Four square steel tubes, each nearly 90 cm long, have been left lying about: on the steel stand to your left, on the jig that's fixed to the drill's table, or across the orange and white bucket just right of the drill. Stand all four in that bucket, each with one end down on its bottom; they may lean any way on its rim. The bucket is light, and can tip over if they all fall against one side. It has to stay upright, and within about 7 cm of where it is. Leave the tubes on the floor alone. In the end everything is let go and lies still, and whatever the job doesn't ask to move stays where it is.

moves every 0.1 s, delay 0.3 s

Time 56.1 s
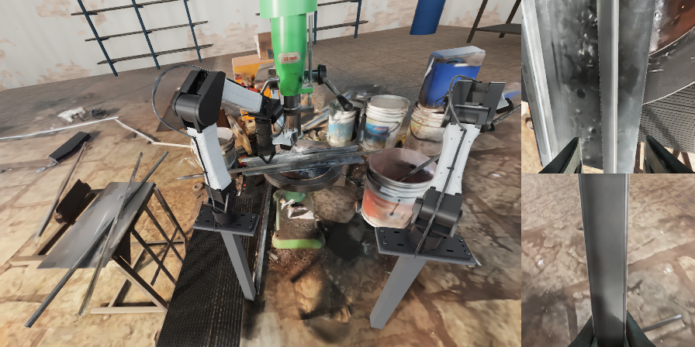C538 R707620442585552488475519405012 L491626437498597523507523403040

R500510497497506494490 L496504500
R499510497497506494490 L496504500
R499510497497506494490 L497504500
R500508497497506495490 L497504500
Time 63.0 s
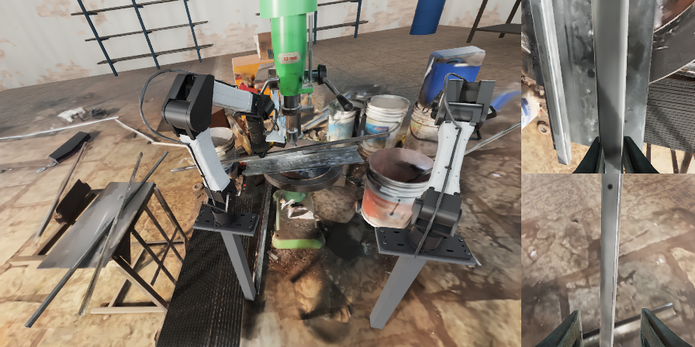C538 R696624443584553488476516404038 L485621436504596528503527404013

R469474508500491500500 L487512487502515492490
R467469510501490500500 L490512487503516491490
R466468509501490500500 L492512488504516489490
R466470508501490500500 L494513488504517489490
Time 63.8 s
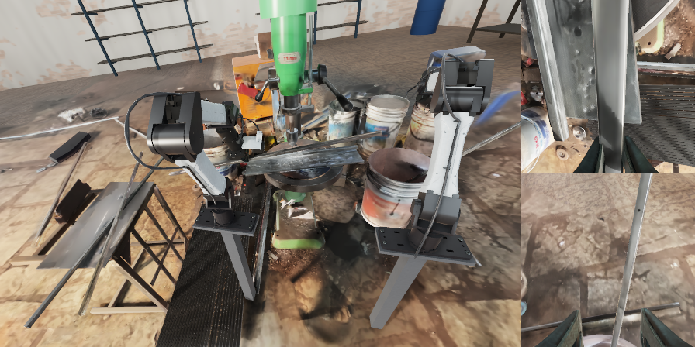C538 R677605448586550502493517402038 L470622432524591535491538408013

R463474504501488500500 L510508485506514484490
R464475504501488500500 L513507485507514483490
R464475503502488500500 L516503486507512482490
R463477502501487500500 L519499485506511480490
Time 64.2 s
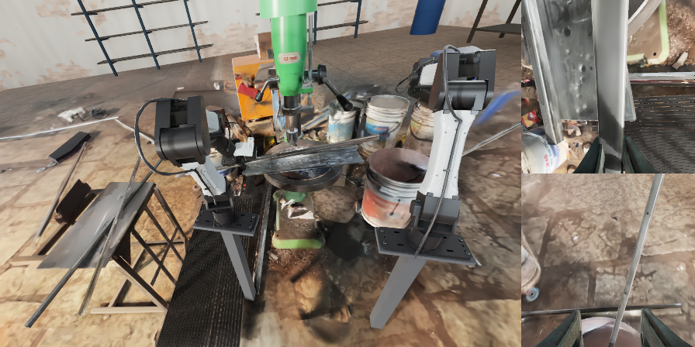C538 R666595448587549512504516401038 L467625430536585537486544411013

R466480502501488501500 L520496487506509480490
R465480502501488500500 L523489488505506477490
R464480501501487500500 L525483487504504474490
R462480500501486500500 L529472486501501473490
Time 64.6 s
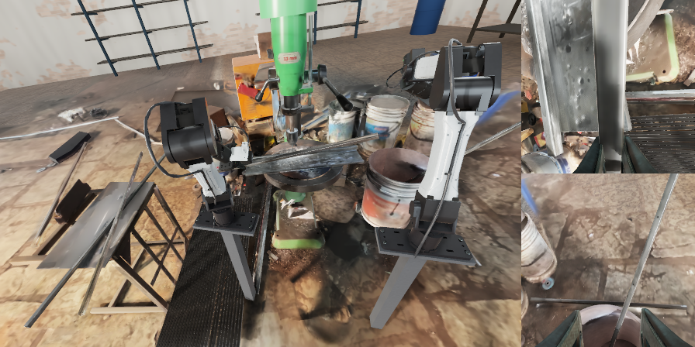C538 R654586448586547522516517403038 L468625428550577540486552416013

R462479499501486500500 L532465483497499473490
R464481499501487500500 L534461481493496476490
R466484499501487500500 L533461481490494479490
R473491499500490500500 L529467484490495482490
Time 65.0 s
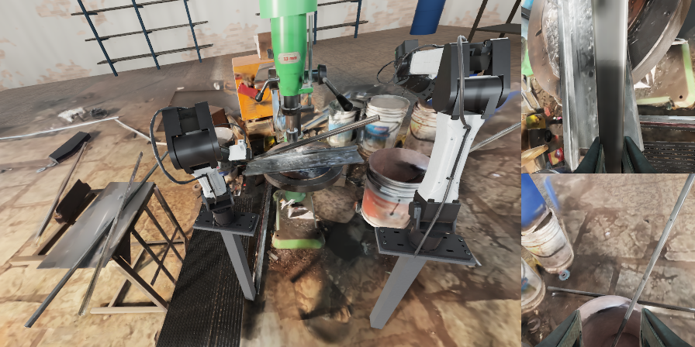C538 R643578447583545533528518406038 L471619426562565544495560420013

R473492499500489500500 L526466485489493484490
R471490499500489500500 L527465483487493486490
R474491500500490500500 L522471486488493488490
R473488498501489500500 L520472486488492488490
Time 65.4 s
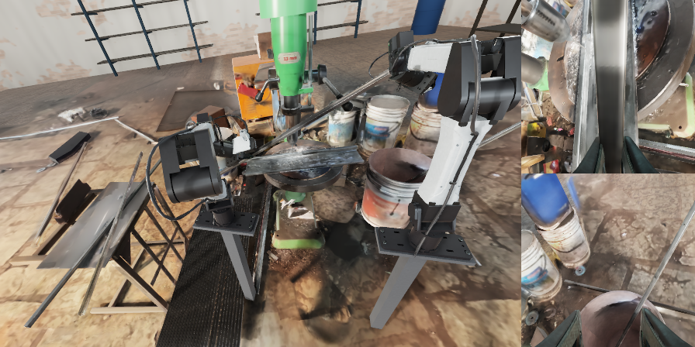C538 R634570445580542542538519409038 L479608421568558546507557418013

R470489496500488500500 L521473483486491488490
R474493498500490500500 L518478485488492490490
R472491497500489500500 L519475486488492488490
R470491496500488499500 L520475485487491488490
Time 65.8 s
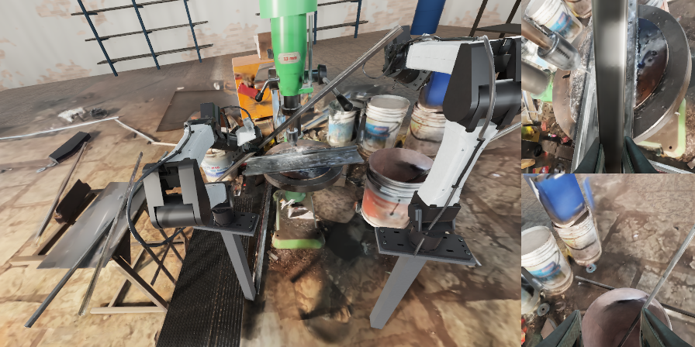C538 R626565444577540550546519414038 L486598415570554546516551416013

R475494498499489500500 L516479489489492489490
R474492497500489500500 L518475491490491487490
R471492496500488499500 L522473492490491485490
R473495497500489500500 L519476493491493487490
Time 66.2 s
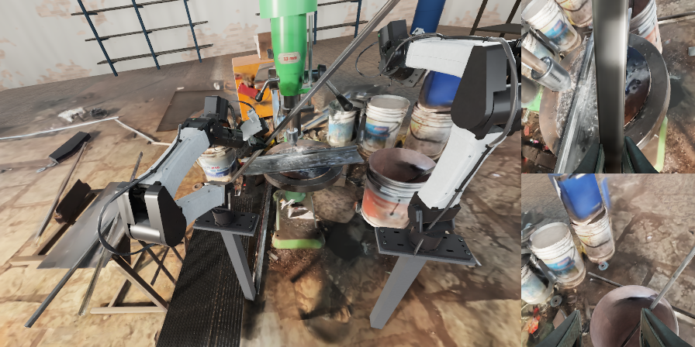C538 R617560441572537558555520419038 L493591408574552543522542412013

R472492495500488499505 L518472494491491484490
R470491495500487499505 L520470493490490482490
R473495497499488499500 L517474494492491485490
R472493495500488499500 L516473495491490483490
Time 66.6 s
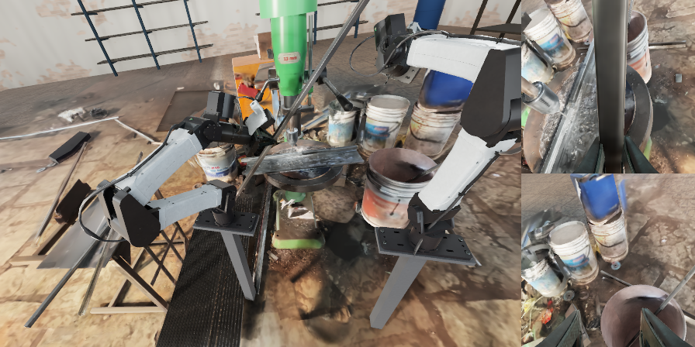C538 R610555439567534566563520425039 L500585403579546541528532410013

R468493493500486498500 L518470496492488481490
R462490491500484498500 L521464492493489477490
R462487489501483497500 L519465493492487476490
R461487488501483497500 L514469500493485478490
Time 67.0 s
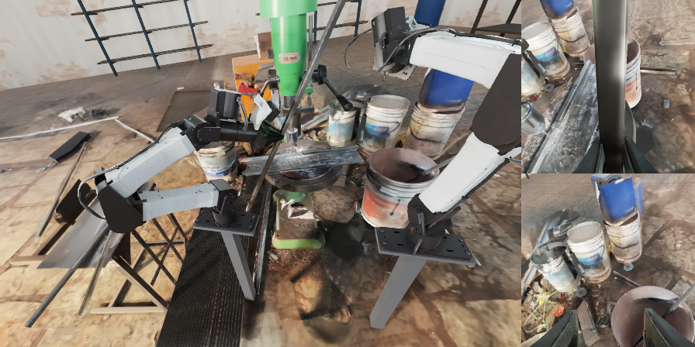C538 R602550436561531573571521432042 L507578398585536539533522408013

R461488488501483497500 L512474505494483480490
R461488488501483497500 L509484509496483485490
R461489488501483496500 L507492510498485490490
R461489487501482496500 L504502511499487496490
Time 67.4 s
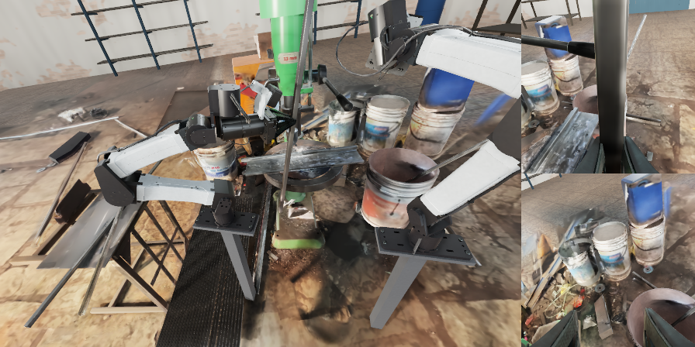C538 R590543430549527583581520445042 L515563391591513538538508408013

R462489486501483496500 L503507509499490499490
R462489485502482496500 L502510506499493500490
R461489484502482495500 L503510504499495501490
R462488483502482495500 L503510503499497501490
